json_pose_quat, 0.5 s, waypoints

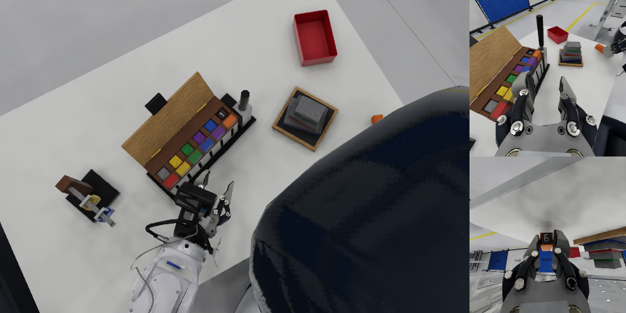R 259 -346 29, 42 -20 -89, 45 89 1, 22. L 376 33 169, 53 -80 -27, -83 -55 0, 45. Camera 260 71 1023, 16 -10 -98, -54 -84 0
{"right": {"position": [0.259, -0.346, 0.029], "rotation": [0.234, 0.224, 0.945, -0.051], "gripper": 0.022}, "left": {"position": [0.376, 0.033, 0.169], "rotation": [0.286, 0.701, -0.377, 0.533], "gripper": 0.045}}

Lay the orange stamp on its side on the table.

{"right": {"position": [0.256, -0.345, 0.016], "rotation": [0.237, 0.216, 0.946, -0.052], "gripper": 0.040}, "left": {"position": [0.377, 0.033, 0.170], "rotation": [0.286, 0.701, -0.376, 0.535], "gripper": 0.044}}
